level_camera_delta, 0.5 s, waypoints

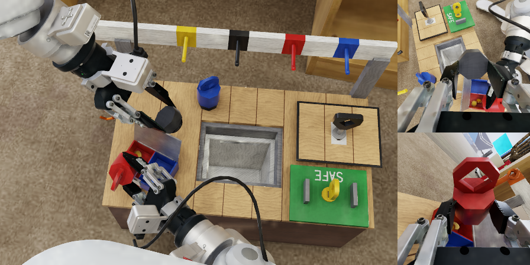R -135 870 307, -68 19 71, 33 -78 53, 44. L -52 709 329, 60 78 -19, -41 9 -91, 40. Camera 1184, 0 92 39, 100 0 0

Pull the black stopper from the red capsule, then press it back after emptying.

R504499513469510535456 L500500500500500500460
